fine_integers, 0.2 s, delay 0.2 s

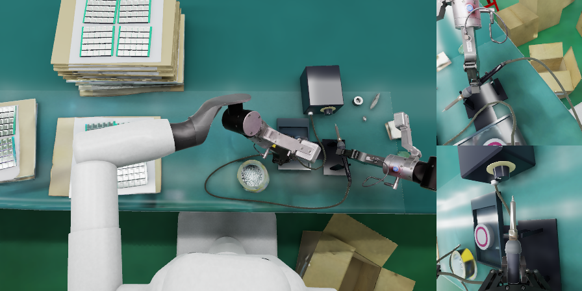R 362 -354 71, 37 61 -70, -10 -73 -68, 16. L 340 -188 126, -20 -63 -75, -89 44 -13, 5. Camera 168 7 992, 23 3 -97, 1 -100 -2
36188,-35381,7135,-23706,2960,-4073,1645,33981,-18795,12589,12849,-21799,6446,482

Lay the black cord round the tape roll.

36175,-35345,7160,-26521,1490,-4735,144,29306,-20979,6947,11076,-22226,7521,0
